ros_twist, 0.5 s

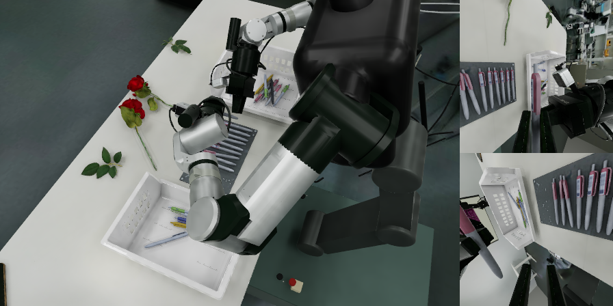R 256 -56 197, -11 75 -66, -23 -66 -72, 18. L 306 8 235, 18 -80 -58, -2 -59 81, 10. Camera 38 609 1007, 19 -52 -84, -94 -35 0

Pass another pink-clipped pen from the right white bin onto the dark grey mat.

right_twist: {linear: {x: -0.037, y: -0.176, z: -0.161}, angular: {x: -0.71, y: 0.40, z: -0.72}}
right_gripper: {position: 0.016}
left_twist: {linear: {x: 0.000, y: 0.000, z: 0.000}, angular: {x: 0.00, y: 0.00, z: 0.00}}
left_gripper: {position: 0.000}
